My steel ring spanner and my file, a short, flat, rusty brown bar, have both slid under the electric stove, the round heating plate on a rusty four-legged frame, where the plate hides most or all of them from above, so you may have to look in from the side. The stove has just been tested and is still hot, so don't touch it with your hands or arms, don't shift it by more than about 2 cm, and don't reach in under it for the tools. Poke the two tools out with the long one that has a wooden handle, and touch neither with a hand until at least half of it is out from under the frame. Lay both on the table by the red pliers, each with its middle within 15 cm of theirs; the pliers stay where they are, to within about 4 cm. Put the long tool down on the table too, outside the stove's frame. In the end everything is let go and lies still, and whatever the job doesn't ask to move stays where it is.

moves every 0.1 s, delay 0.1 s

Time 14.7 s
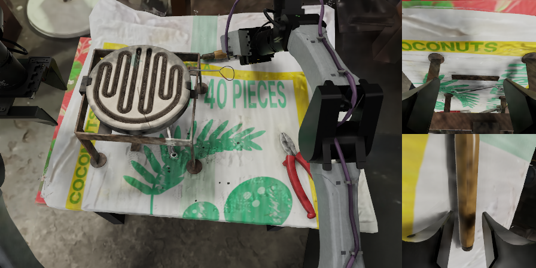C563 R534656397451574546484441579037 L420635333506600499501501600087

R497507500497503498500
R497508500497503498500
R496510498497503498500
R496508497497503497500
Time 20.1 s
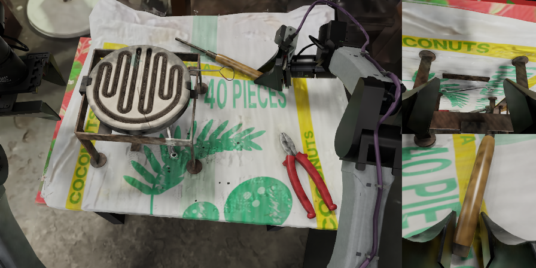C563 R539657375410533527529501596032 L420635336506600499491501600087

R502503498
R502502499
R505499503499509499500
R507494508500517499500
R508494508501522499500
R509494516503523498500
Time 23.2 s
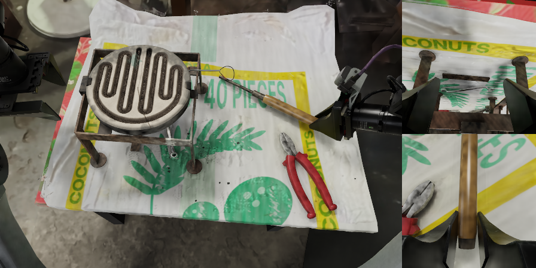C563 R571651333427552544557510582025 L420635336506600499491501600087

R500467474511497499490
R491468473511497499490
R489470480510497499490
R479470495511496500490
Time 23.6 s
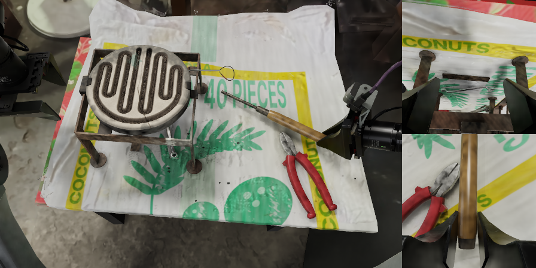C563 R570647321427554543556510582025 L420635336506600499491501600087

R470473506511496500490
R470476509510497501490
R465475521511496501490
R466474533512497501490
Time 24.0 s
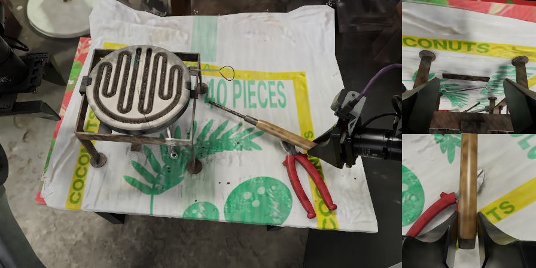C563 R561646317427556539554511584025 L420635336506600499491501600087

R472476533512497501490
R470476537512496501490
R470475540513496501490
R477475537513496502490
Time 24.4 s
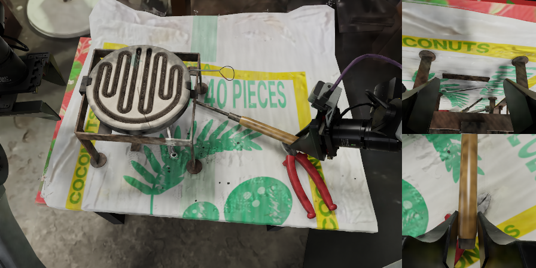C563 R552646322427558535551512585025 L420635336506600499491501600087

R474474542514495502490
R474475547514494503490
R480477543513495503490
R476480541513494503490
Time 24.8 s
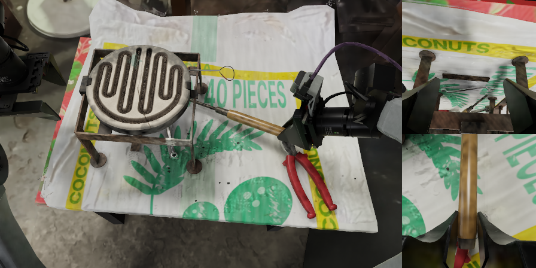C563 R544645328426558533547510588025 L420635336506600499491501600087

R478480539512494504490
R479479539513494504490
R479479538513494504490
R481480534513494504490
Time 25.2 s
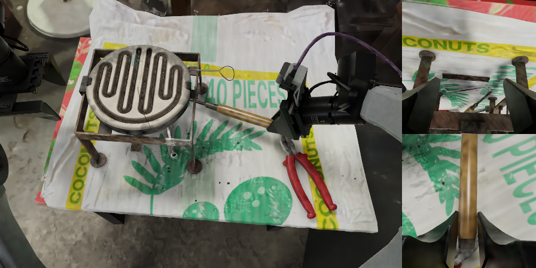C563 R540646332425559530544511589025 L420635336506600499491501600087

R482480533513494504490
R483480532513494505490
R485479530513495505490
R485480529513495505490
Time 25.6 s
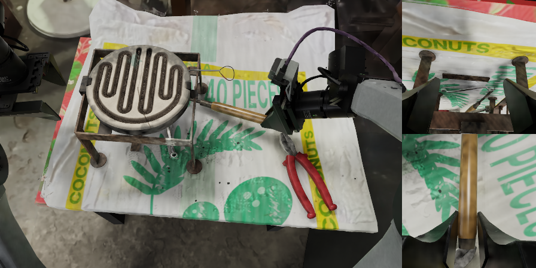C563 R537646335425559529542510590025 L420635336506600499491501600087

R484480529513495505490
R483480529513494505490
R484480529512494505490
R487480526512495505490
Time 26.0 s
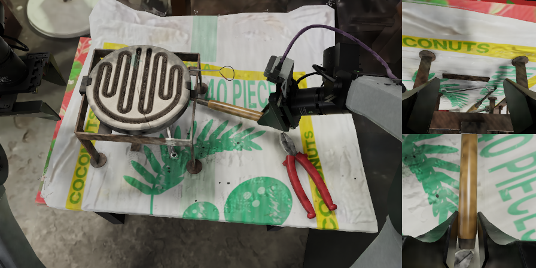C563 R535647337424559528541510591025 L420635336506600499491501600087

R489480523512496505490
R490479520512496505490
R490480520511496505490
R490480520512496505490
R490480520512496505490
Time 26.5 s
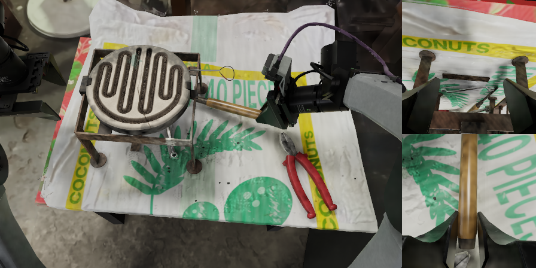C563 R535647338424559528540509591025 L420635336506600499491501600087

R490481519511496505490
R491483515509496505490
R493488509506497505490
R495495503503498504490
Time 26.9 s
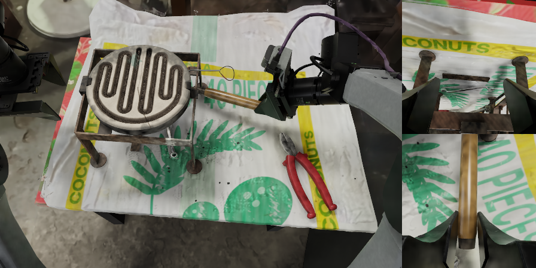C563 R533642343422554531538502592025 L420635336506600499491501600087

R497499499
R498499499
R498499498
R499499498
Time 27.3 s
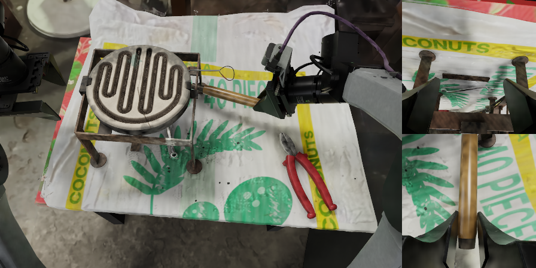C563 R533642344421553531538501593025 L420635336506600499491501600087

R499499498
R499500498
R499500498
R500501498
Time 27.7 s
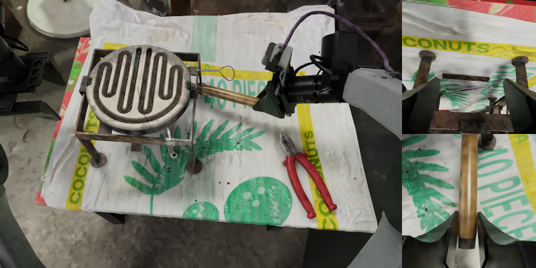C563 R533642344420552531537502593025 L420635336506600499491501600087

R501501498
R502502499
R502503498
R503503499
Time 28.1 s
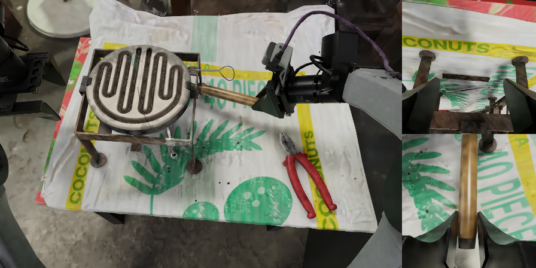C563 R532641344420551531536501593025 L420635336506600499491501600087

R503502499
R502501499
R502501499
R502504498498500497490
R502507497498500495490
R501509498497499494490
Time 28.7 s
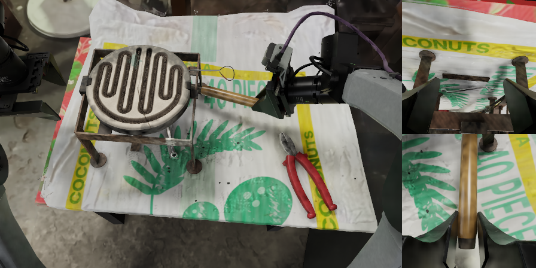C563 R532642343420551530536502593025 L420635336506600499491501600087

R500510499497499493490
R499511502497498493504
R499512506498497493500
R500513507498496493509
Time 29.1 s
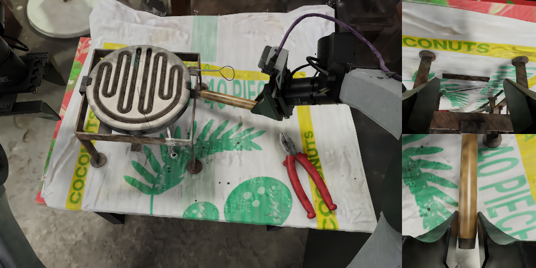C563 R531644343421555528535502594025 L420635336506600499491501600087

R501514505498495494500
R503510505498492495500
R505507505498490496500
R507505506497488497500
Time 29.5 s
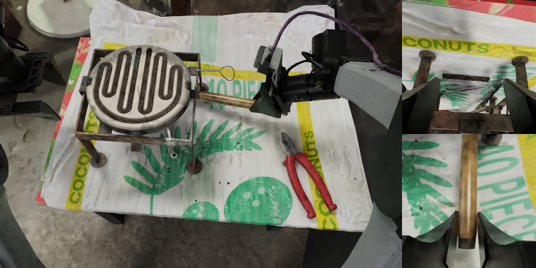C563 R532646346422557524529500596025 L420635336506600499491501600087

R508505504496488498500
R507506501495488499500
R508506498494488500500
R508505497494488500500
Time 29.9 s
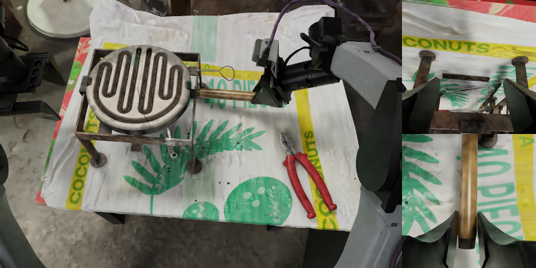C563 R533646351421559516518498598025 L420635336506600499491501600087

R508504496494488500500
R507503495493489501500
R506503493492489501500
R505504490492492501500
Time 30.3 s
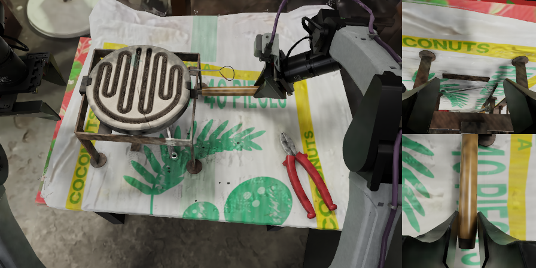C563 R534646356421560508507496600025 L420635336506600499491501600087

R505504487492493501500
R506504487492494501500
R506504492493495500500
R508505488493496500500
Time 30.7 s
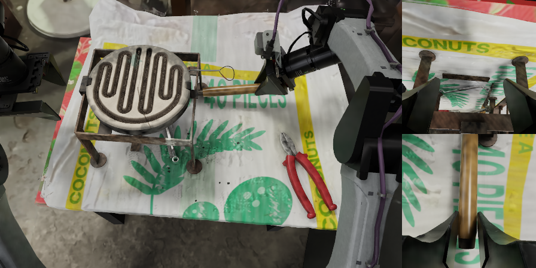C563 R535646357420560503500495600025 L420635336506600499491501600087

R509505483493497500500
R509505482493498500500
R507506485493499500500
R506506485492499500500
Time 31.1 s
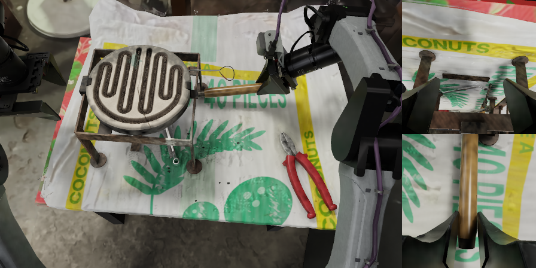C563 R536646357420560502498495600025 L420635336506600499491501600087

R505506485492499500500
R504506485492499500500
R504506486492500500500
R504506488493500500500
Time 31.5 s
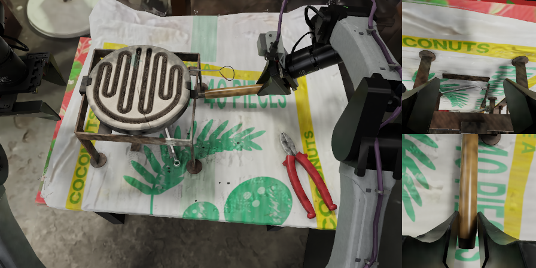C563 R536646355420560500498496600025 L420635336506600499491501600087

R503506491494500499500
R502505493495500499500
R501503496497500499500
hold
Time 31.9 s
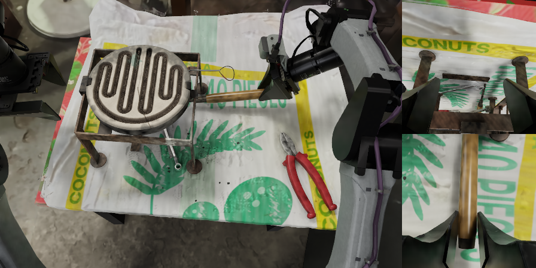C563 R537648352420559497498502600025 L420635336506600499491501600087

R501498501
R501498502
R501498502
R500498502
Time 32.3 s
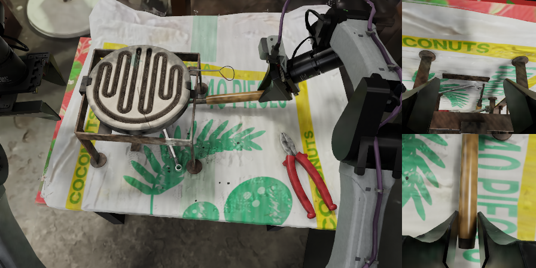C563 R537648352420560497498503600025 L420635336506600499491501600087

R500498502
R500498502
R500497502
R499497502
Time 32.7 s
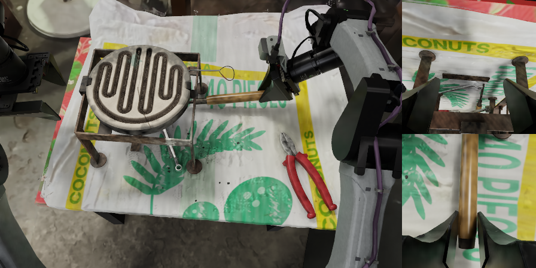C563 R537648352420560497498503600025 L420635336506600499491501600087

R499497502
R499498501
R499498501
R499498501
R499498501
R499498501
R503498500501500500490
R507498499
R512498498502501500490
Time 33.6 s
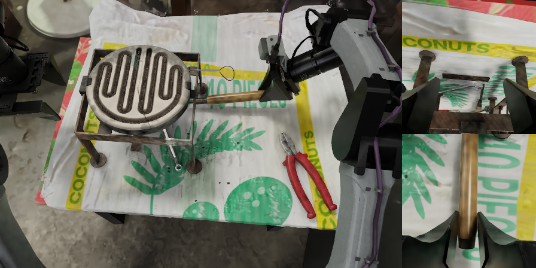C563 R537648352420560497498502600025 L420635336506600499491501600087

R518498496503502499490
R527496487503503499490
R535491480505504498490
R528488486506503498490
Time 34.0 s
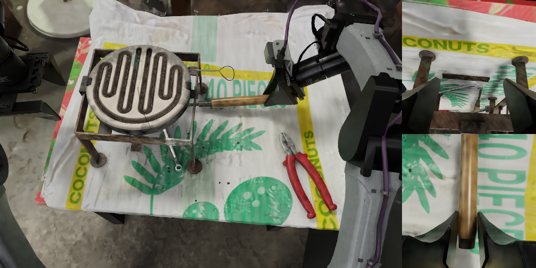C563 R543650348420560498501506600025 L420635336506600499491501600087

R521487481508503498490
R513490474507503499490
R508493474505502500490
R510492477506503499490
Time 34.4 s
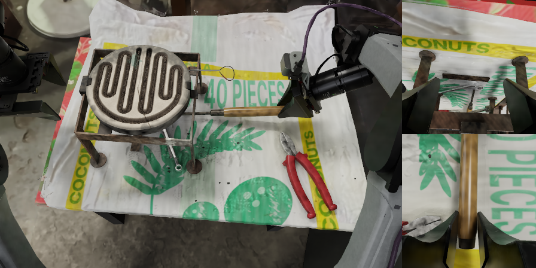C563 R548648338421561501505505600025 L420635336506600499491501600087

R512493475507504499490
R510495473505503500490
R510494471505504500490
R509495470506504500490
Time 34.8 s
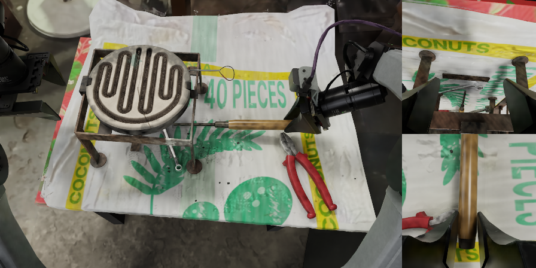C563 R551647330422562505510503599025 L420635336506600499491501600087

R507496471504504500490
R505495470504504500490
R502496471504504500490
R500498470503503500490
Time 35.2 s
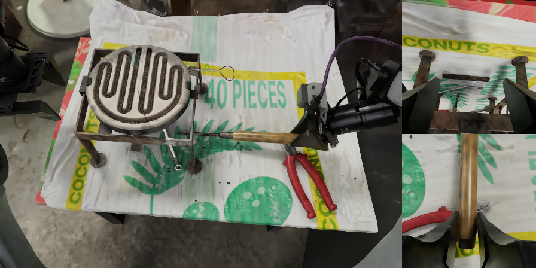C563 R552646318422562509514504599025 L420635336506600499491501600087

R494497482503502500490
R489498493502500500490
R484499498
R481499498500499501490
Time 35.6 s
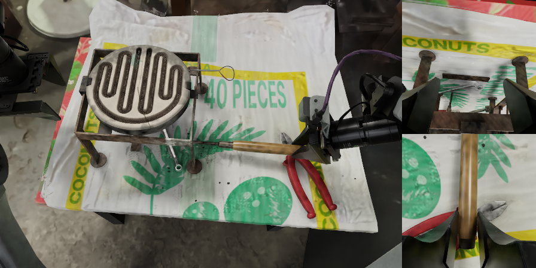C563 R551646314422562511515501599025 L420635336506600499491501600087

R484499497
R486497498500499502490
R488498498
R486497498500499502490
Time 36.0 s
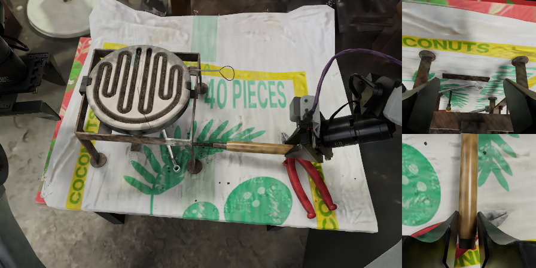C563 R548646315423563510513502599025 L420635336506600499491501600087

R486497497
R486497497500499502490
R486497497
R486497497500499502490
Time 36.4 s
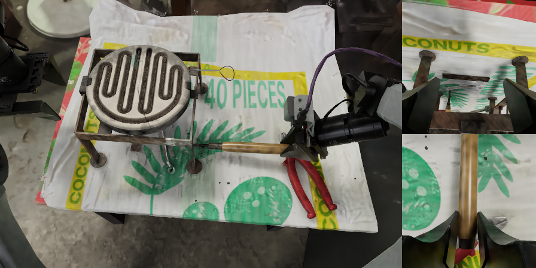C563 R545646315423563508512502599025 L420635336506600499491501600087

R489497497
R492496497
R494496497
R494496497
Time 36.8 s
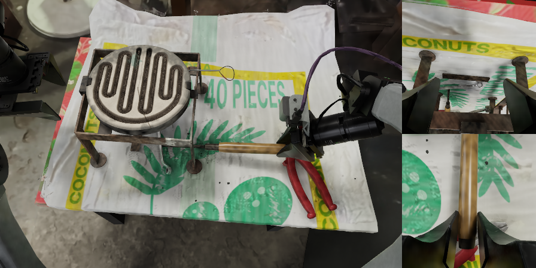C563 R544646315423563507511502599025 L420635336506600499491501600087

R494496497
R494497497
R495497497
R496497498
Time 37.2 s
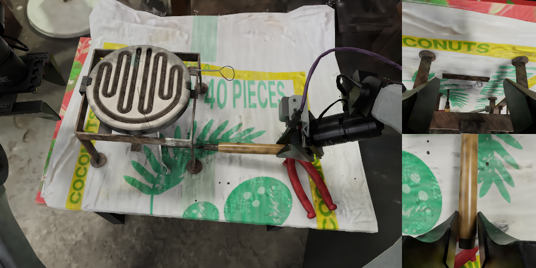C563 R543646314423563507511502599025 L420635336506600499491501600087

R497498500
R497498501
R498499501
hold
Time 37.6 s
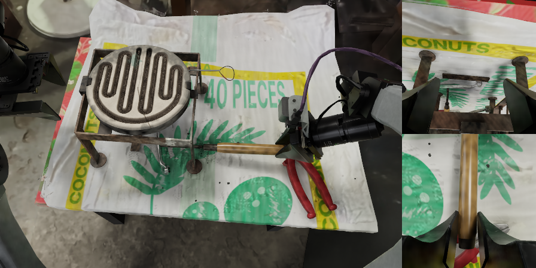C563 R542646314422562508511502599025 L420635336506600499491501600087

hold
hold
hold
hold
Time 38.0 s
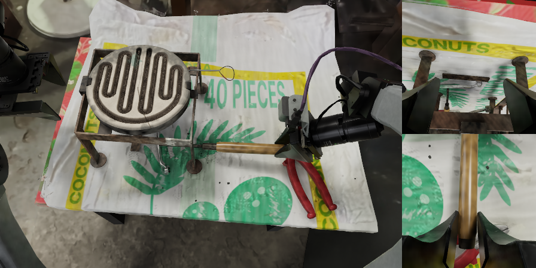C563 R542645314421561508511502599025 L420635336506600499491501600087

R505500498
R509500496500499500490
R514500499
R518500503
R517500516498500501490
R513502528497501501490
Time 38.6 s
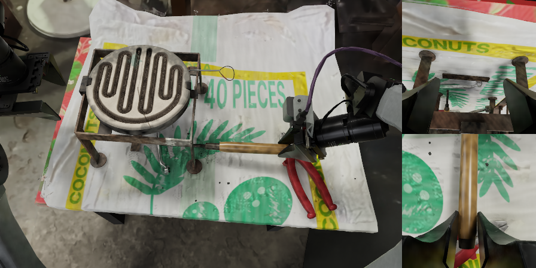C563 R545644316421561509511500599025 L420635336506600499491501600087

R507506536496500502490
R502507538495500502490
R500506530494501503490
R496507529494501503490
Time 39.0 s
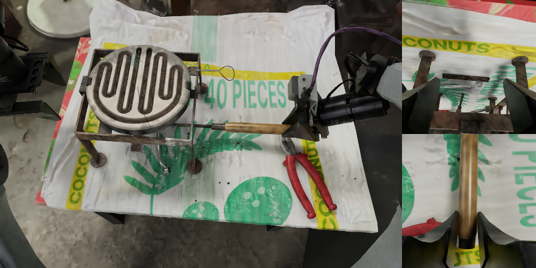C563 R548645330421561511512497599025 L420635336506600499491501600087

R492507530493501503490
R493508528493501503490
R489510530493501503490
R487511530493501503490
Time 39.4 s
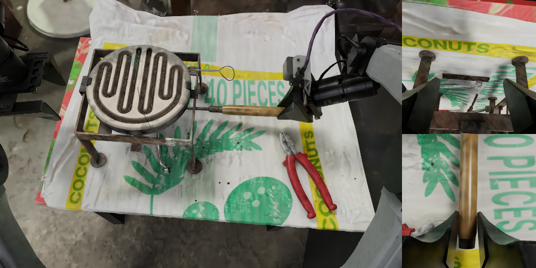C563 R546645340420559511512497599025 L420635336506600499491501600087

R487512528494501502490
R485514521495500503490
R483515516495500503490
R482516513496499505508
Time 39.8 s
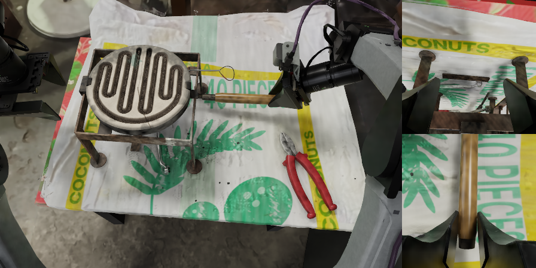C563 R541646349419558510511498599025 L420635336506600499491501600087

R481517512498499506500
R480516510499499507500
R482515511500500507500
R487513509500500506500
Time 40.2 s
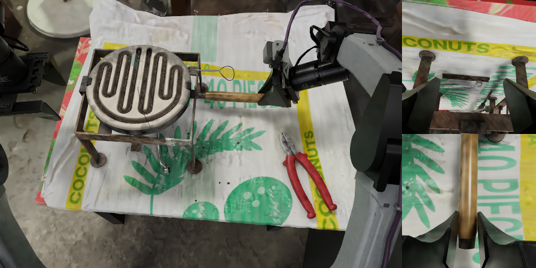C563 R535648351416554508510499600025 L420635336506600499491501600087

R488515506498500505500
R489517504497500504500
R489519503497500504500
R489518502497500503500
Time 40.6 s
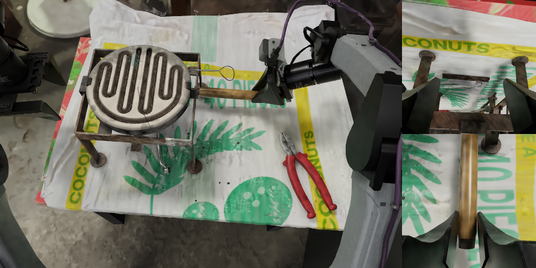C563 R532647352414550509509499600025 L420635336506600499491501600087

R490519501497500503500
R491519500497500502500
R490519500497499502500
R493518501497500502500
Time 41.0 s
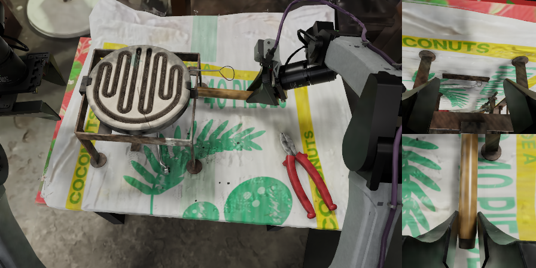C563 R529648352413549508509499600025 L420635336506600499491501600087

R495517501497500502500
R498517501497500501500
R500518500497500501500
R500518500497500501500
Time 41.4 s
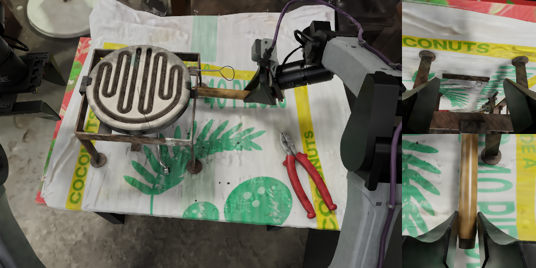C563 R528648353413548508508499600025 L420635336506600499491501600087

R500518500497500501500
R500515500
R500508501
hold
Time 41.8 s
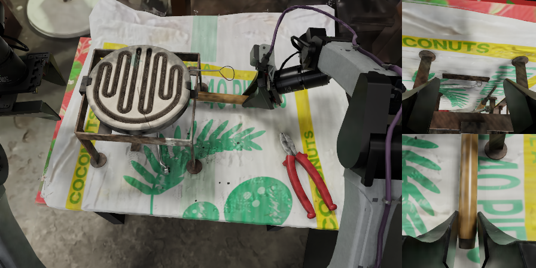C563 R528653352412548506508502600025 L420635336506600499491501600087

R500497502
R500498501
R500498501
R500498501
R500498501
